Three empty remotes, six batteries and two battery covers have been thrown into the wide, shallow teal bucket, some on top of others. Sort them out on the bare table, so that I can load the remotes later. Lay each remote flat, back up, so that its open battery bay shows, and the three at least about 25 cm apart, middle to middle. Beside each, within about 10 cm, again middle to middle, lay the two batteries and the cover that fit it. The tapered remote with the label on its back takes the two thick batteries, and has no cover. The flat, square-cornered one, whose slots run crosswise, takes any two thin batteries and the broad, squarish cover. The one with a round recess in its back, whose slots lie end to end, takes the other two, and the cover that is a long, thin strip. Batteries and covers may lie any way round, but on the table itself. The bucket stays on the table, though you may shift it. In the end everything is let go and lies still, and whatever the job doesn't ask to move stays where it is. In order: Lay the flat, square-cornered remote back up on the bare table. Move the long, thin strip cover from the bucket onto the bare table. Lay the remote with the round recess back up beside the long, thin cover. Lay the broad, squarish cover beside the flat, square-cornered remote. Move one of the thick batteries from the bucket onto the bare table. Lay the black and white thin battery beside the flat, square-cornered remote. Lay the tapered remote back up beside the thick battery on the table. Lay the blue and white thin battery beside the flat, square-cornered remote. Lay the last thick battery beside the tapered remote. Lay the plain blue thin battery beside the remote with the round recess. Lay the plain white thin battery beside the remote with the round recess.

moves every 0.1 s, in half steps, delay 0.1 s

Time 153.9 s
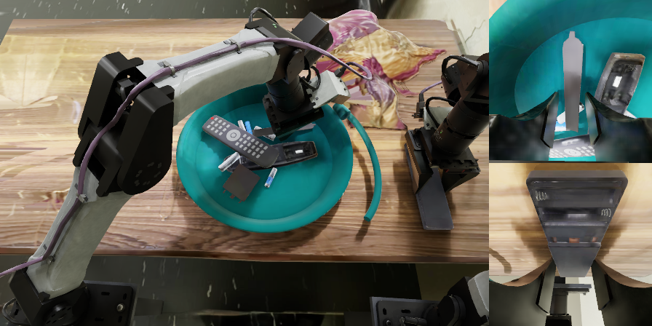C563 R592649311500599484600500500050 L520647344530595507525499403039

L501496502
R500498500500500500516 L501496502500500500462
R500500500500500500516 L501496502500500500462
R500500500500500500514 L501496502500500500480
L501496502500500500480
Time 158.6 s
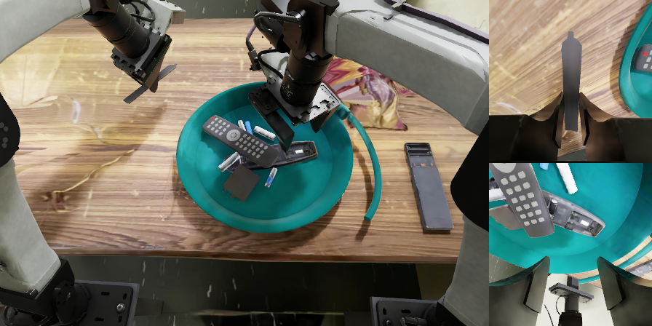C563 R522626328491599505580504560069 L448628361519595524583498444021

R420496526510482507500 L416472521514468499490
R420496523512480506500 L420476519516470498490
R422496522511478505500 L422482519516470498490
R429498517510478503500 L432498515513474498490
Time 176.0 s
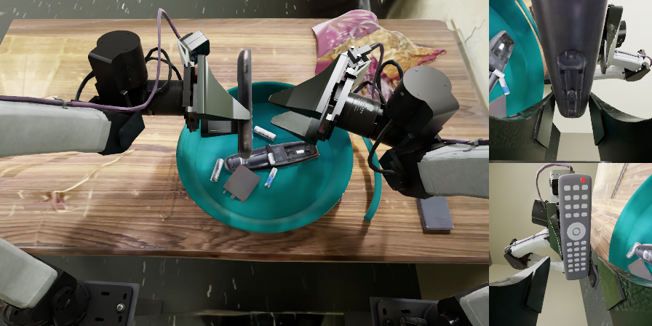C563 R510602325409507541512599512068 L500603326599513507514403479048

R481570484462510448500 L430552496492514547490
R485570483464514447500 L427554488491512549490
R490568483466516446500 L427554488489512550490
R492564479466516446500 L427560491486510549490
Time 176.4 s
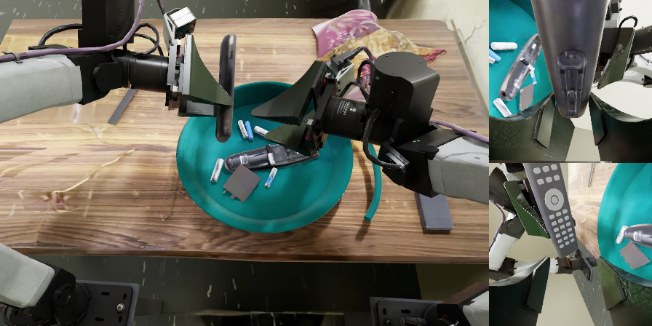C563 R505608323415532541534594497068 L491605332594535507535410473048

R495560479467516445500 L427564491484510549490
R496558478470518445500 L424562491484508549490
R498556477470518445500 L427554491485508548490
R502558476472520444500 L428546496487508547490
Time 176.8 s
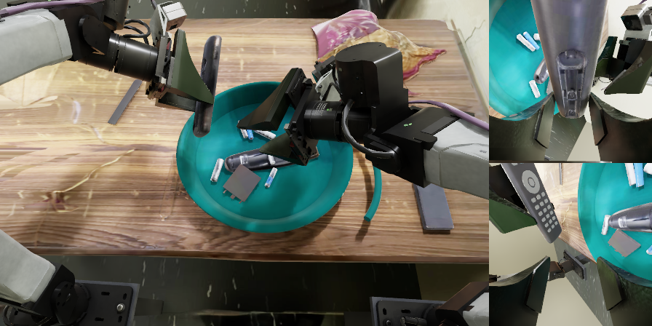C563 R502612319427555539553583483068 L481611337582556507556422473048

R504562478472520444500 L429544497486508545490
R504572478469522444500 L427544498486508545490
R507578475467524440500 L427544498484508546490
R508574474468526442500 L427542498484508546490
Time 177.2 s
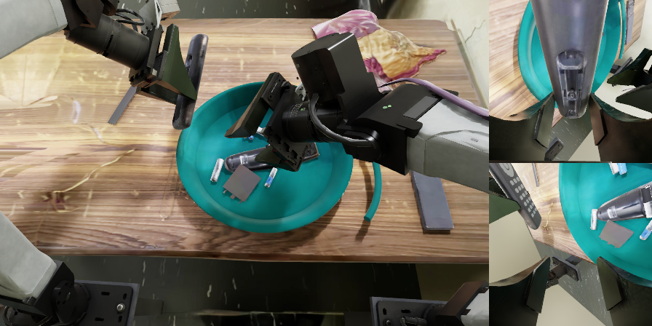C563 R498615317443574537569567473068 L472614343567574509572437471048

R510568473469528441500 L427540498483506545490
R512568472472528441500 L424540498483506545490
R514570472473528438500 L423540496483506545490
R520580473475528442500 L423540496484506546490
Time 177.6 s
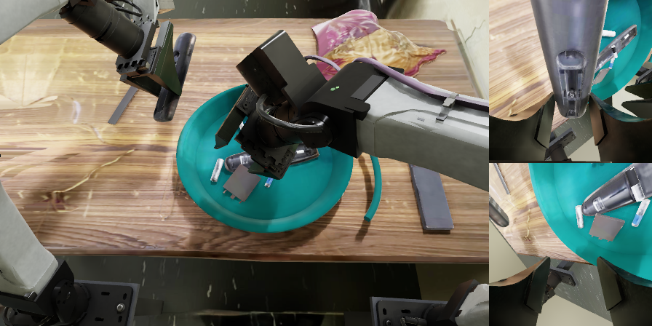C563 R494620314464588533579547461068 L462618348549586510584455470048

R524588475478526442500 L424540498482506547490
R529598482483522453500 L423538499482506547490
R529598489487518465500 L421538500482506547490
R529574492491514474500 L422544495481504546490
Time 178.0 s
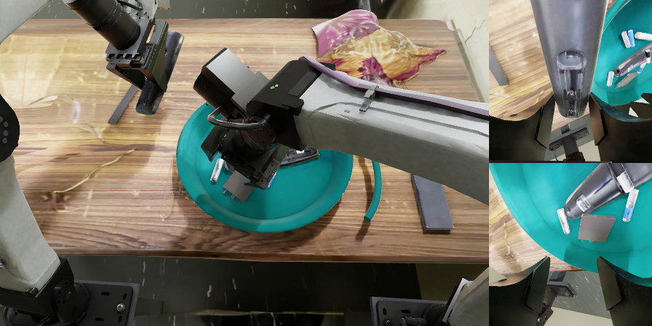C563 R493630312483594528582530452068 L453621354529595511592476468048

R524552492493510480500 L424550494480504544490
R525542490494508482500 L431562491479504540490
R525540490495506484500 L439570490481504536490
R523540488495504484500 L449572485480504527490
